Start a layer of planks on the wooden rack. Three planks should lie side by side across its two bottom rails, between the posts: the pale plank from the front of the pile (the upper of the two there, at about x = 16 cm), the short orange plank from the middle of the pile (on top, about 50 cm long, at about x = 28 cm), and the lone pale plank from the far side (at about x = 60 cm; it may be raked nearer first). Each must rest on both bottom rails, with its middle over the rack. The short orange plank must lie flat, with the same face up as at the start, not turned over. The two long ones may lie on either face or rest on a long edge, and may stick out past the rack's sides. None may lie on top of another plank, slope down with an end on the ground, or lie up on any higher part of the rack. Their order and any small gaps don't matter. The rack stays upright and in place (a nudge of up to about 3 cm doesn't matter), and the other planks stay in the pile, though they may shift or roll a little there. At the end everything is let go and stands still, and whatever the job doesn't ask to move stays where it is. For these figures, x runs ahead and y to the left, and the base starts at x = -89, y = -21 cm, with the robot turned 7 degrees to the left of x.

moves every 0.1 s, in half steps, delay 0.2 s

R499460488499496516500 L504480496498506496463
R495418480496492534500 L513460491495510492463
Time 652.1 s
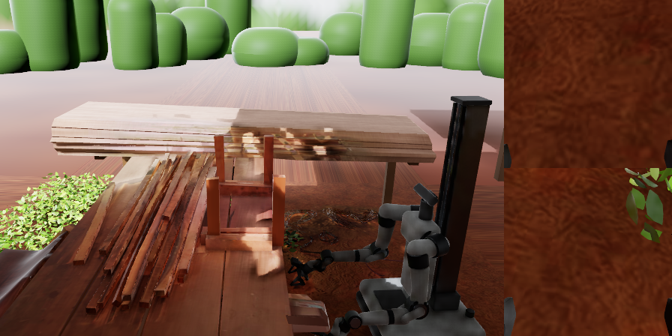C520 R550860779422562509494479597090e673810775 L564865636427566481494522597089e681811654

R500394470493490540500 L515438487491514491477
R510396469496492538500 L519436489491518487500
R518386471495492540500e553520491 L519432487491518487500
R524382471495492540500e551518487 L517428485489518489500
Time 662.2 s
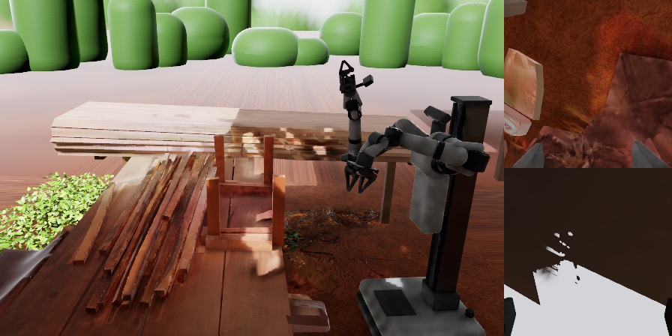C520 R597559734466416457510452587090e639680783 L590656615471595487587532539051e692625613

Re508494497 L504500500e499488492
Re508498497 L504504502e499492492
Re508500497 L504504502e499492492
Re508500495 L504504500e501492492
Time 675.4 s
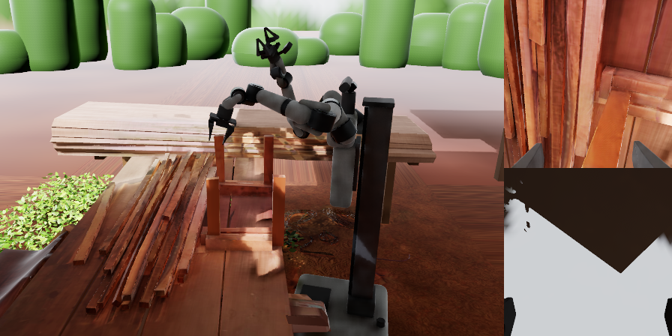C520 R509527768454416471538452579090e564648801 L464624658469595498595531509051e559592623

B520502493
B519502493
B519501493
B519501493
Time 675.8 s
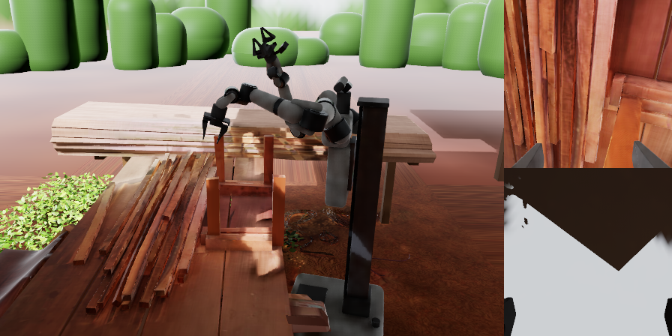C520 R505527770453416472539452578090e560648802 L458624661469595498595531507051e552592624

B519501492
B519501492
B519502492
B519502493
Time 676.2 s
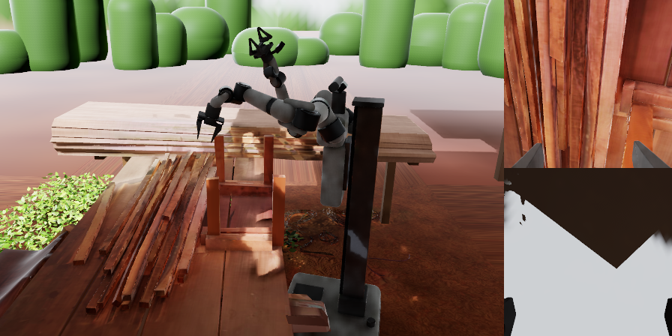C520 R501527773453416473541452578090e557648804 L452624664469595499595531505051e546592626

B519502493
B520502493
B520501493
B520501492
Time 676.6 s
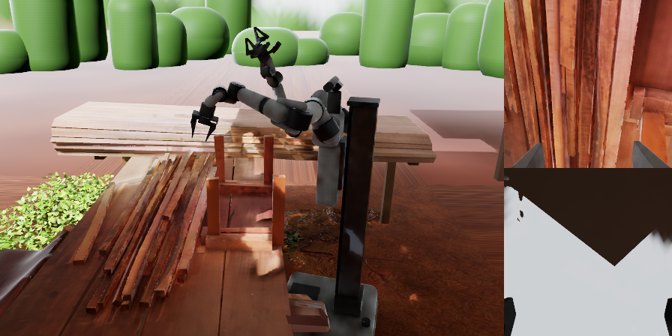C520 R497527775452416473542452577090e553648805 L446624668469595499595531504051e539592628

B519501492
B519502492
B519502492
B519502493
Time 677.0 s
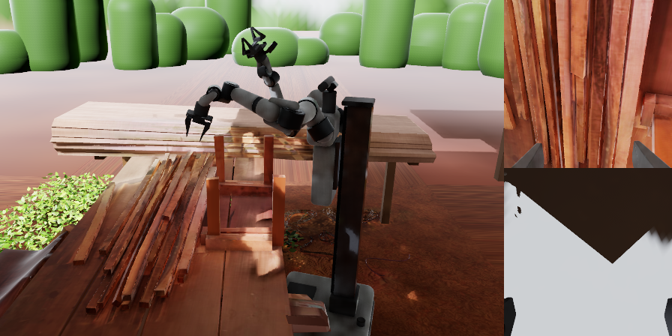C520 R493527778452416474543452576090e550648807 L440624671469595500595531502051e533592630

B519502493
B519502493
B519502493
B520501492
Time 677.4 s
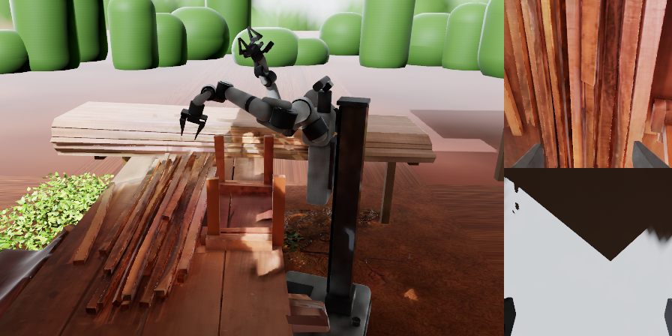C520 R489527781452416475544452576090e547648809 L435624675469595500595531501051e526592632

B520501492
B520501493
B515501495
B509501497
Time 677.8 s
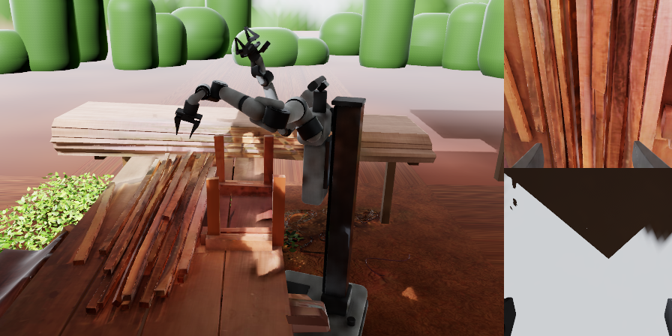C520 R485527784451416476546452575090e543648811 L429624678469595501595531499051e520592634

hold
hold
hold
hold
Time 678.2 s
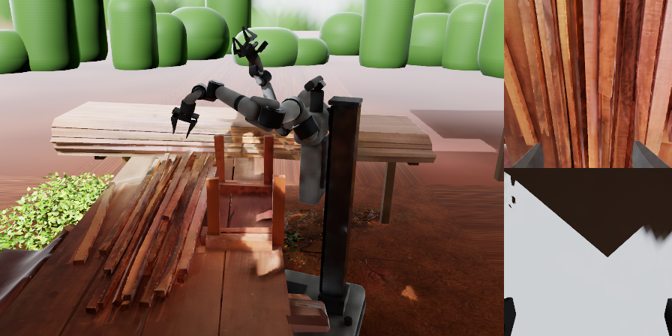C520 R483527785451416476546452574090e541648812 L426624680469595501595531498051e517592635

L510538504501500497500
L522576506
L535614508499500492500
L538622502499500492500
L536618505500500494500
L536618505500498494500
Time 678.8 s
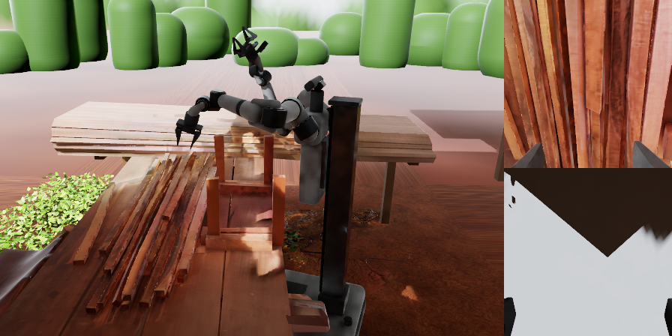C520 R483527785451416476546452574090e541648812 L431642683471596502596529497051e519593634

L537618507499500492500
L539620506499500492500
L537620507500500494500
L536622509500500494500
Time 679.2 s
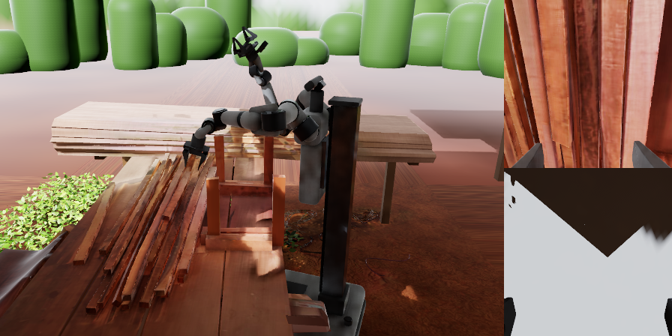C520 R483527785451416476546452574090e541648812 L438665684474596501596526497051e518597633

L530614510500500494500
L521606509
L510580504
L506564500
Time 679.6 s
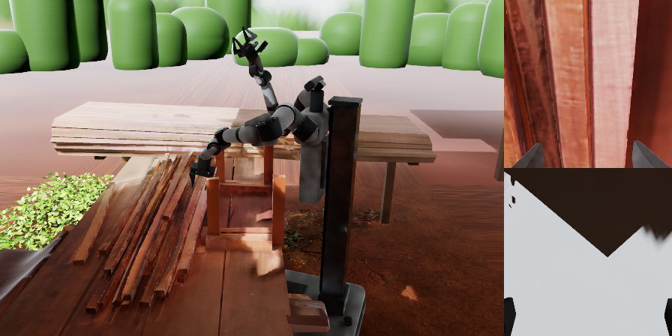C520 R483527785451416476546452574090e541648812 L443688686477597501597524496051e515605633

L499532498
L502512499e498496505
Le500490504
L492490501
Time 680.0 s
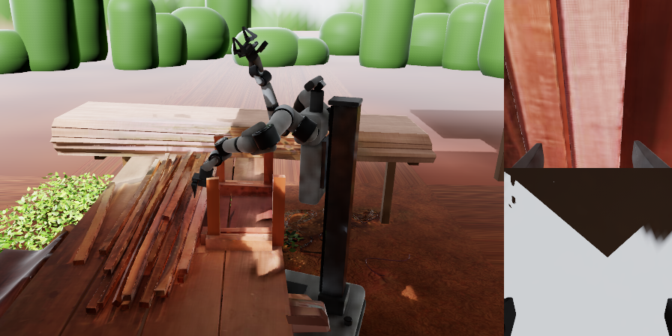C520 R483527785451416476546452574090e541648812 L445697685479598501598521497051e512610633

L490488506
L493494505
L499498503
hold
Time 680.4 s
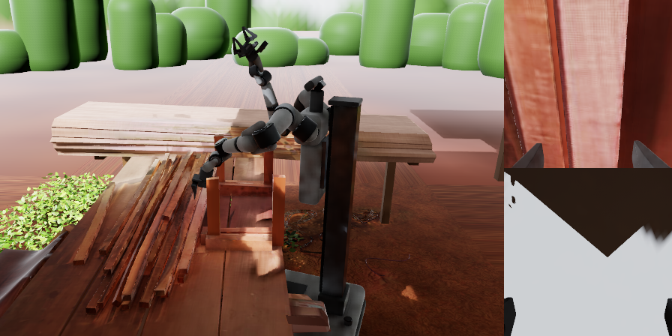C520 R483527785451416476546452574090e541648812 L444696685477597500597523497051e512610634

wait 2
L499518498502498499500
L497538497
L500542496
L506536500
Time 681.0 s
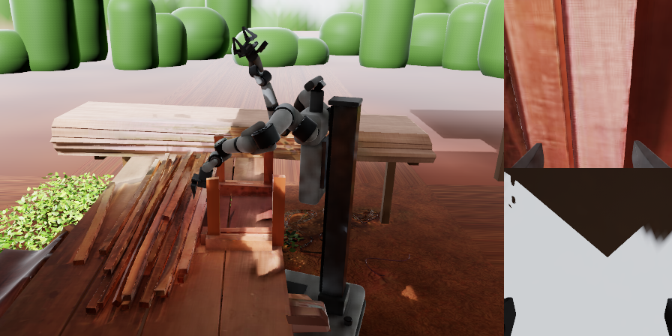C520 R483527785451416476546452574090e541648812 L443699685476597501597524498051e512611634

L503524501
L504520499
L509516496
L516516496
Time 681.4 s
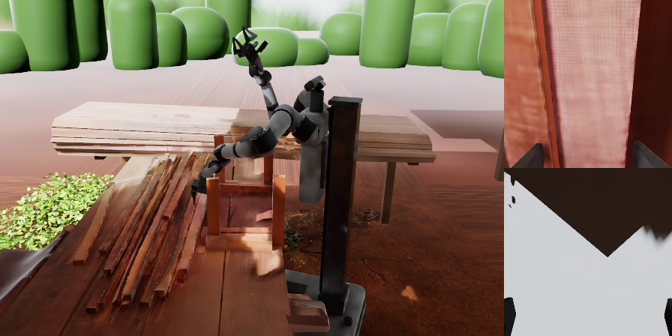C520 R483527785451416476546452574090e541648812 L443703686476597502597524498051e511614634

L522516496
L526514494
L527516493498498494500
L528514495499498492500
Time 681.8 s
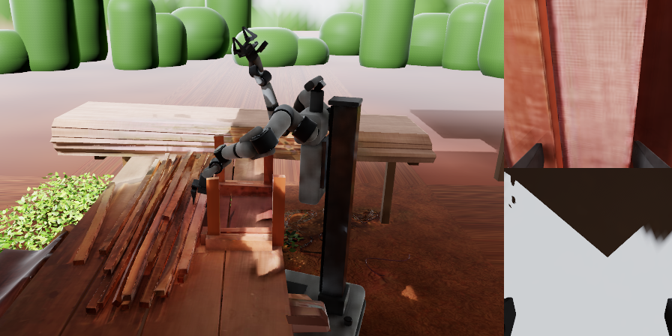C520 R483527785451416476546452574090e541648812 L443703686474596502596526498052e511614634

L526514496499498492500
L526514494500498494500
L524514495500498494500
L517514493497498493500
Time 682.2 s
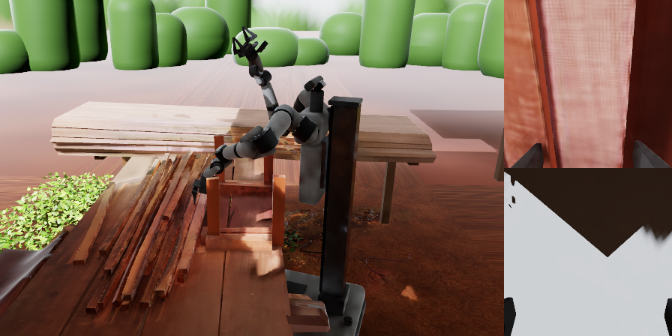C520 R483527785451416476546452574090e541648812 L444703686474596502596526498052e511614634

L517514493497498493500
L517514495499498492500
L517514495500498494500
L517514495500498494500
